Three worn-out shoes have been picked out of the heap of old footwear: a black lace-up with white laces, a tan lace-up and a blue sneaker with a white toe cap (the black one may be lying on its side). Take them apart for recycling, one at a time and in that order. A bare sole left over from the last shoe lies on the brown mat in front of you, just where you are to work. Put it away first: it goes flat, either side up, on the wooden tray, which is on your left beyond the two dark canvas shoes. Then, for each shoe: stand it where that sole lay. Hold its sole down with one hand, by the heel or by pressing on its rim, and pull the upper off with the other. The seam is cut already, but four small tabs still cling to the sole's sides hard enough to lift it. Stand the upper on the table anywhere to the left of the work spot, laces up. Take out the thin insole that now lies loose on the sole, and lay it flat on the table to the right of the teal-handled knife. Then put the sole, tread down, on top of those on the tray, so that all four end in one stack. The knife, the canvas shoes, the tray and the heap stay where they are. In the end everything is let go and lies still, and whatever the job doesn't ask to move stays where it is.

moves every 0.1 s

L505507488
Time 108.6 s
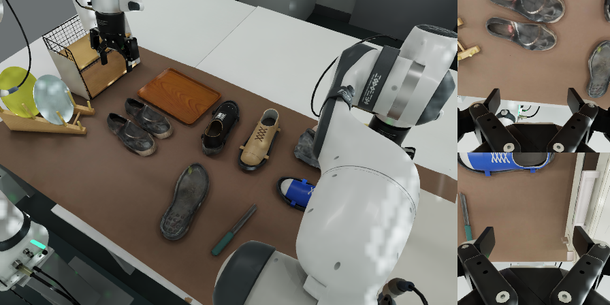C553 R579666359493599486585499447087e520604269 L416662448490597477591499459087e346604374

L510515476499499500500
L514522464
L512519466
L512518461499497499500
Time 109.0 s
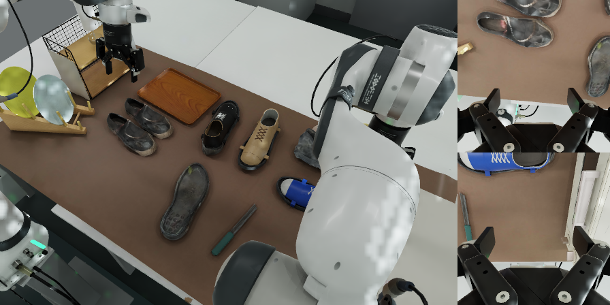C553 R579666359493599486585499447087e520604269 L419667443488596476591500458087e347604373

L511518458499496499500
L513520455499496499500
L510516463500497498500
L510518461500497498500
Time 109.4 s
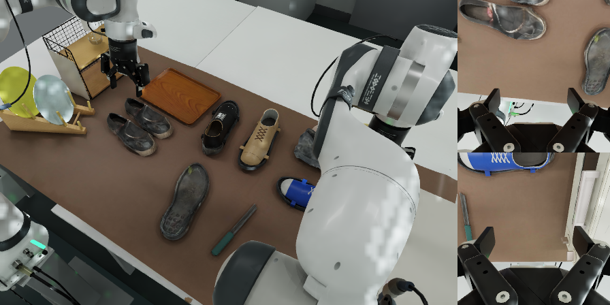C553 R579666359493599486585499447087e520604269 L423673432488596474591501459087e345603369

L510519459499496498500
L512521455499496498500
L509517463499496498500
L510517462500496498500
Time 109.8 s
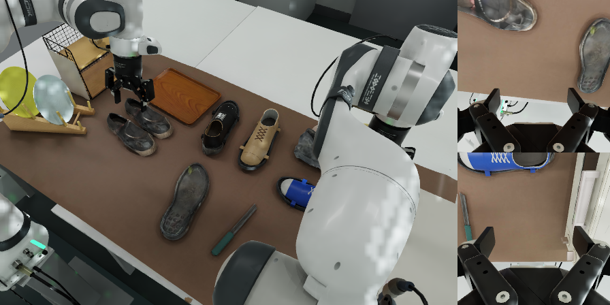C553 R579666359493599486585499447087e520604269 L426678423488596473592501460087e344602366

L510518461500496498500
L512521456499496498500
L509516463499496499500
L509517462499496499500
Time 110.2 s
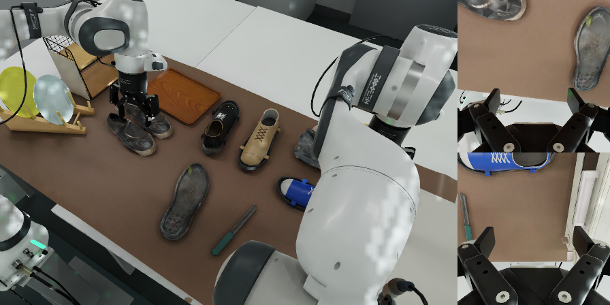C553 R579666359493599486585499447087e520604269 L430684414488595472592501462087e343602363

L511518461499496499500
L513521457499496498500
L509516464500496498500
L509517463500496498500
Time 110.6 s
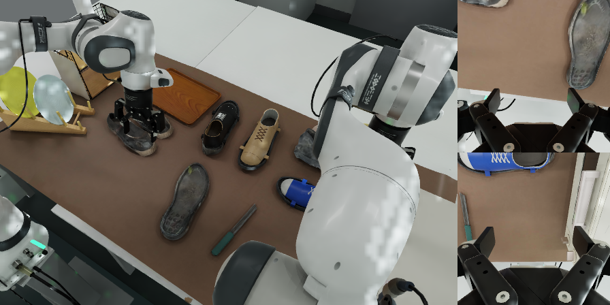C553 R579666359493599486585499447087e520604269 L434690403487595471593501463087e343602361

L509517462500496498500
L511519457499496498500
L508515465499496499500
L509516464499496499500
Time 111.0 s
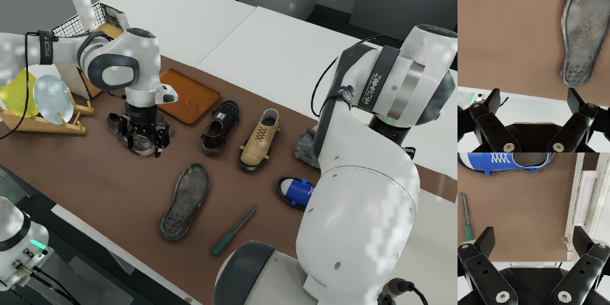C553 R579666359493599486585499447087e520604269 L437695394487595470593501464087e343602360

L510517463499496499500
L513520458499496498500
L510517466499496499500
L511518465499496499500
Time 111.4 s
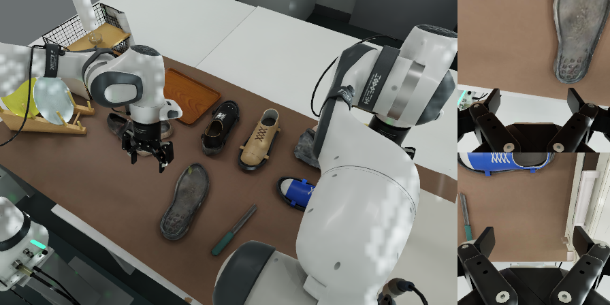C553 R579666359493599486585499447087e520604269 L441701383488594469594501465087e344602358

L512519464498496499500
L515522459498496499500
L513519466498496499500
L514521465498496500500
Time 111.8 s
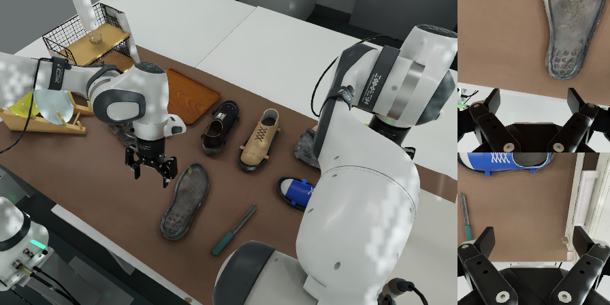C553 R579666359493599486585499447087e520604269 L444706374488594468594501467087e345602358

L515522464498496500500
L517524459497496500500
L514520466498497500500
L514521465497496500500
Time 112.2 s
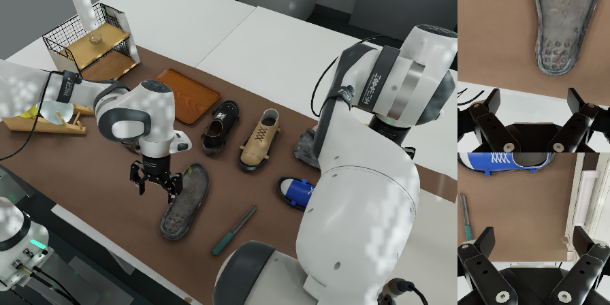C553 R579666359493599486585499447087e520604269 L447711365488594468595501468087e348602359

L514522465497496500500
L515524463497496499500
L512521468498496500500
L510521472498496500500
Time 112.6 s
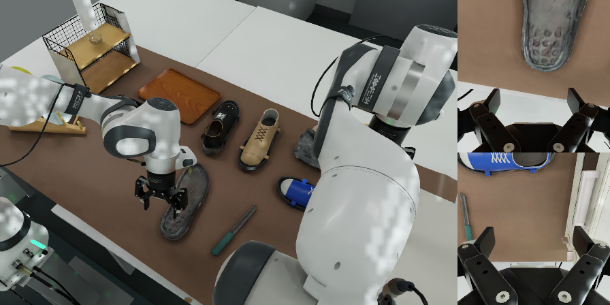C553 R579666359493599486585499447087e520604269 L451718355488593466595501469087e352603360

L509520478498496500500
L508519482498497499500
L506518484498497499500
L505516485498497499500
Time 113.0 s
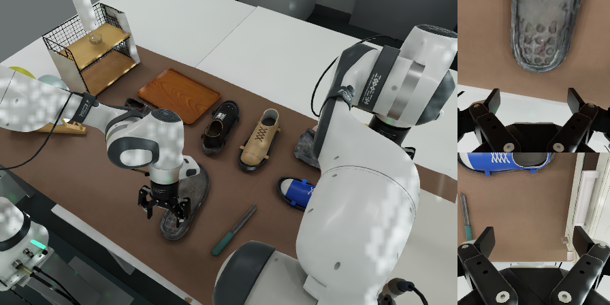C553 R579666359493599486585499447087e520604269 L452723352488593466595501470087e355604361

L504513486498497500500
L504511487499497500500
L504509487499497500500
L504509488499497499500
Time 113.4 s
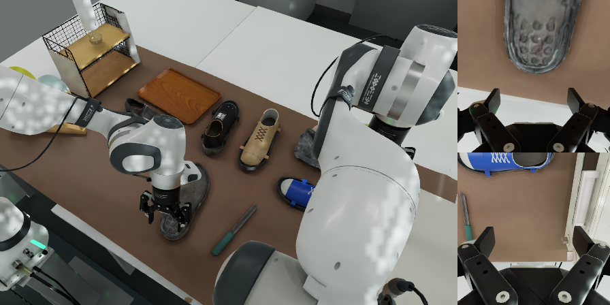C553 R579666359493599486585499447087e520604269 L453726350488593465595501470087e357605362

L504509489
L503508491
L502505492
L502503493
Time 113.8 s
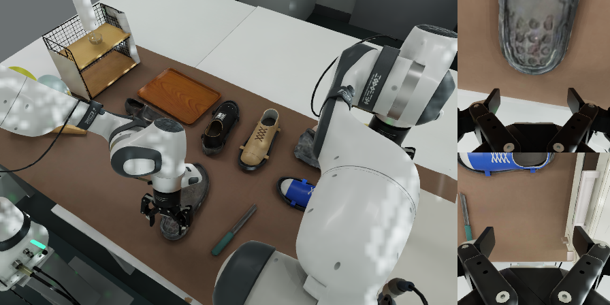C553 R579666359493599486585499447087e520604269 L454728348489593465595500470087e358606363

L501502493
L501502493
L501502493
L501502494
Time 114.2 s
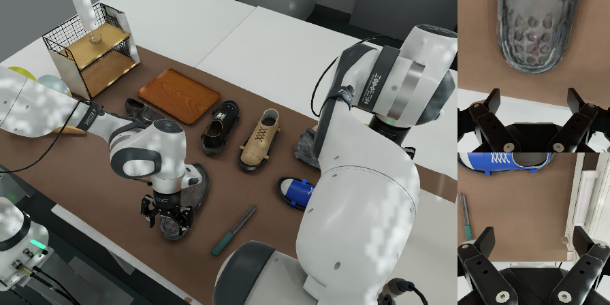C553 R579666359493599486585499447087e520604269 L454728348489593465596500471087e358606363

L500501496
hold
hold
hold
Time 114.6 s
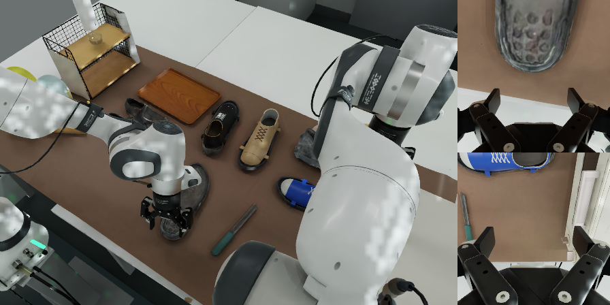C553 R579666359493599486585499447087e520604269 L454729346490593464596500472087e358606363

hold
L499512503
L498523505
L498523505
L499526504
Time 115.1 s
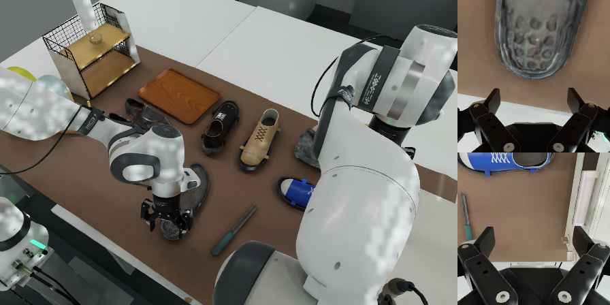C553 R579666359493599486585499447087e520604269 L453733347491593464597500474087e360606364

L500526503
L501520504
L501516506
L502513509500503500500
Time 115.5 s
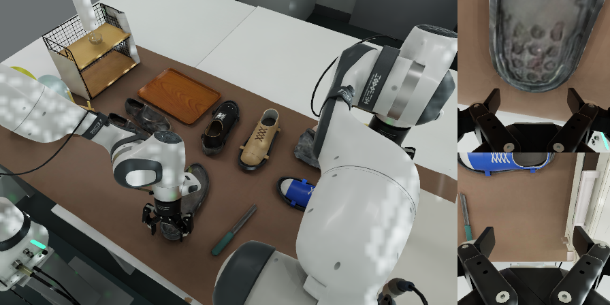C553 R579666359493599486585499447087e520604269 L453738347491592463597500475087e363608366

L503509513501504500500
L503506517501504500500
L504504518501504500500
L505503518501504500500
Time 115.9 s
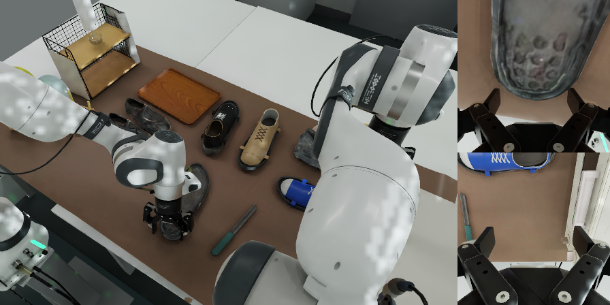C553 R579666359493599486585499447087e520604269 L454740349491592462597500476087e364608367

L506502518501504500500
L506502518501505500500
L506502519501505500500
L505502517501505500500
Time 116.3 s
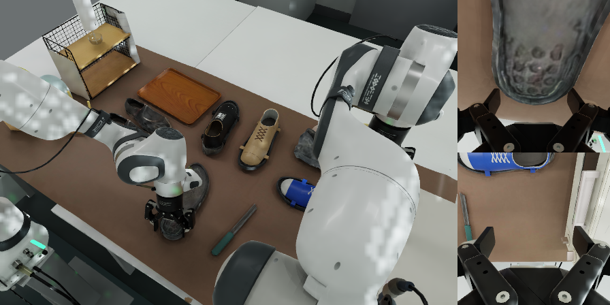C553 R579666359493599486585499447087e520604269 L455740351492592462597499477087e364608367

L503502514501505501500
L502502512501505501500
L502502511501505501500
L502501511502505501500
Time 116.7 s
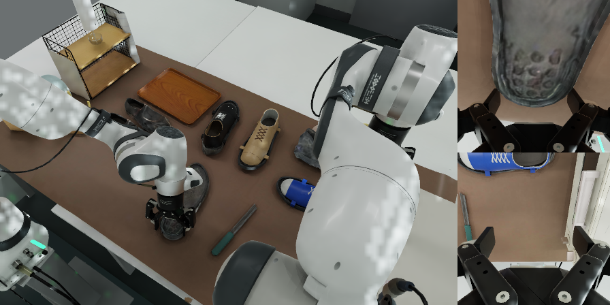C553 R579666359493599486585499447087e520604269 L455740352492592463597499476087e365609368

L502501511502505501500
L501501508501504501500
L501501505
L500501502
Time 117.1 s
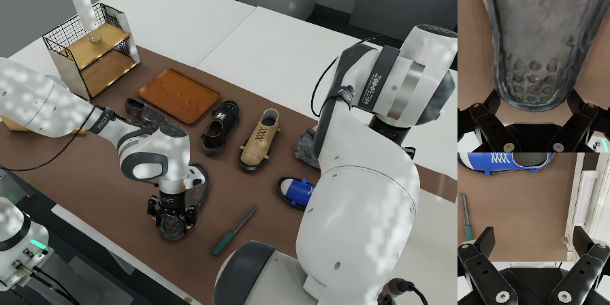C553 R579666359493599486585499447087e520604269 L456740354490593464596500473087e366609369

hold
hold
hold
hold
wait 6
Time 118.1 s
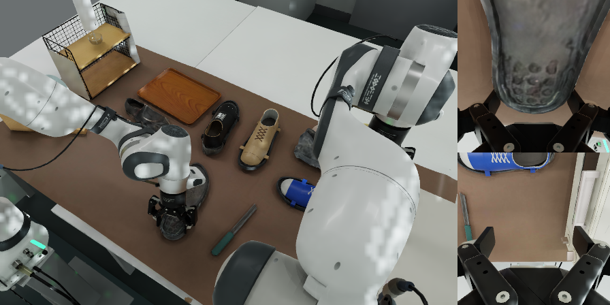C553 R579666359493599486585499447087e520604269 L456741354490593464596500472087e366610369

L499499499500500500460
L499499499500500500460
L499499499500500500460
L499499500500500500460
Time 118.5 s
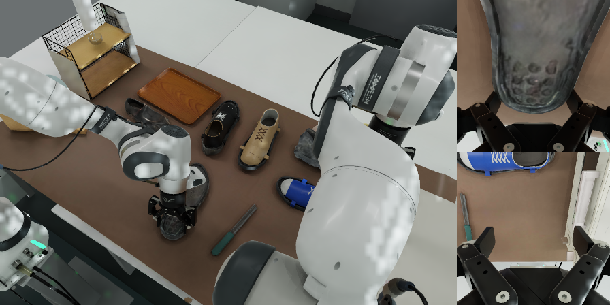C553 R579666359493599486585499447087e520604269 L456741354489593464596500472085e366610369

L499499500500500500460
L499499500500500500460
hold
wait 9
L500489500
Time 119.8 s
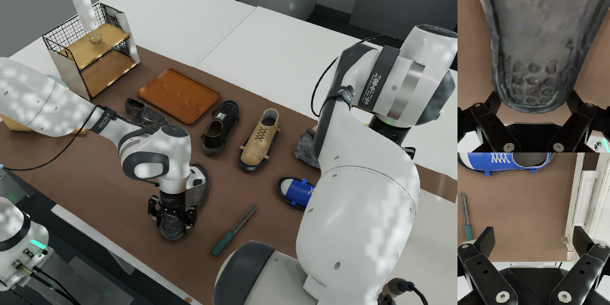C553 R579666359493599486585499447087e520604269 L455740354489593464596500472085e366609369

L500479500
L500461500
L502446500
L503432500
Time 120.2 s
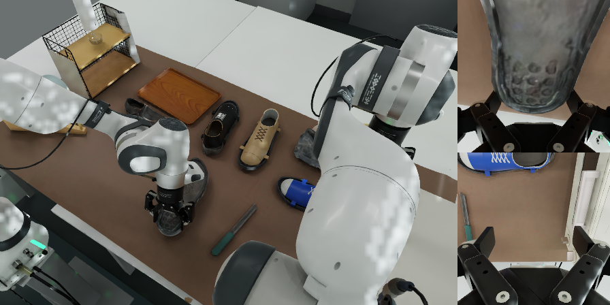C553 R579666359493599486585499447087e520604269 L454731354488593465595501470085e361607366

L505423499
L505443499498497499490
L505466499498496499490
L506488499497496500490
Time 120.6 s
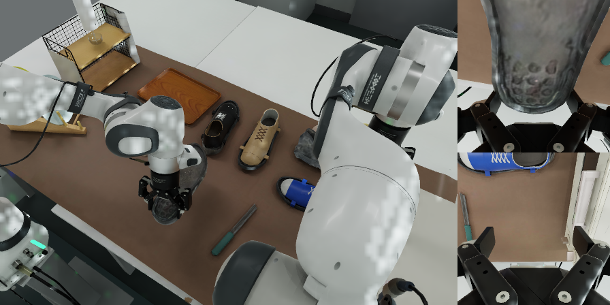C553 R579666359493599486585499447087e520604269 L454714355489594467595500469085e353604360

L506500498497496501490
L506503498496496501490
L507503498496496501490
L506503499497497501490
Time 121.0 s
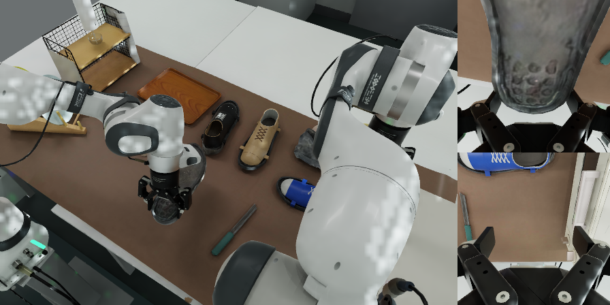C553 R579666359493599486585499447087e520604269 L454714354489593466596500470085e352603360

L506502499498498501490
L506500499
L506498499
L504497499
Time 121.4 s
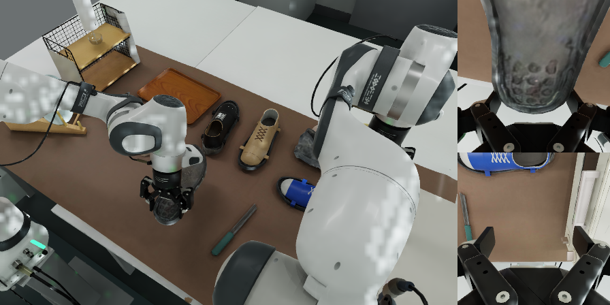C553 R579666359493599486585499447087e520604269 L455715355489593464596500472085e354604361

L502498499
L499498499
L498499499
L498500499
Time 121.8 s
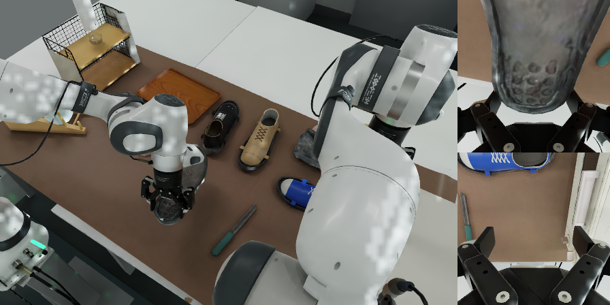C553 R579666359493599486585499447087e520604269 L456714354489593464596500472085e354604362

hold
hold
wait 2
L493498514500504500490
L486497528500509500490
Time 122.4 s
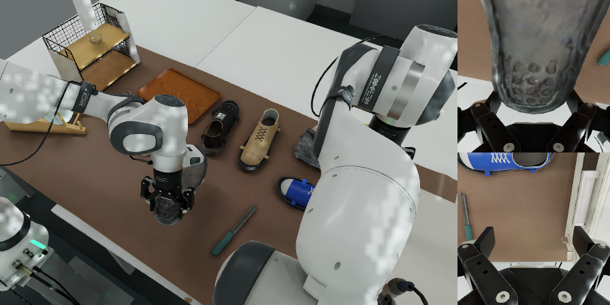C553 R579666359493599486585499447087e520604269 L455714355488592463596501471085e354604362

L481495541500514499490
L484495540501513499490
L483495543503514499490
L481494544503516499490
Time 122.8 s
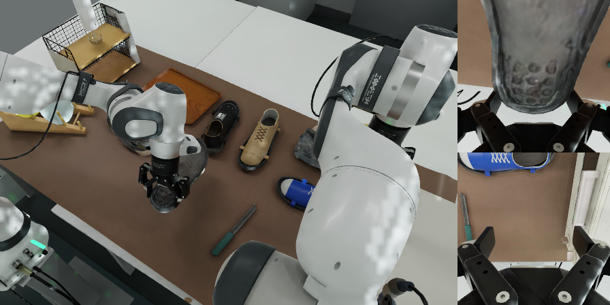C553 R579666359493599486585499447087e520604269 L451713365485592463592500461085e354604364

L479494548503518499490
L482495540503515499490
L482495542503515499490
L481495544503517499490
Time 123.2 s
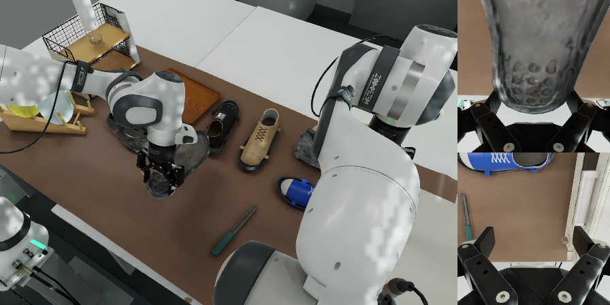C553 R579666359493599486585499447087e520604269 L446712375481592465586499450085e353604365

L479495549503519500490
L483495541503515500490
L484496542502515500490
L484497544502517500490
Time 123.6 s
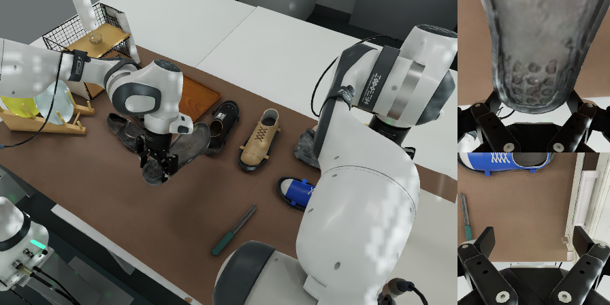C553 R579666359493599486585499447087e520604269 L442710386477592469579499438085e353604366

L482498550502520500490
L486499541502516500490
L487500543501516500490
L487500545501518501490
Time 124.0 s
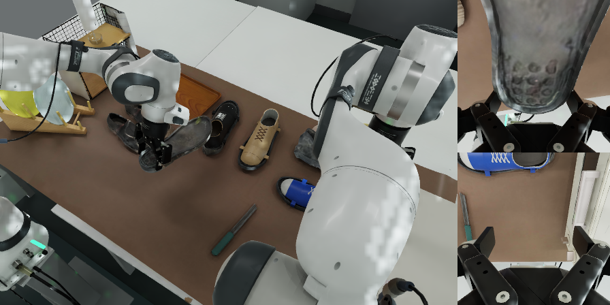C553 R579666359493599486585499447087e520604269 L437709397474593473569499428085e353604368

L485500550501520501490
L485500554501521501490
L485500556501522501490
L486500554501521501490
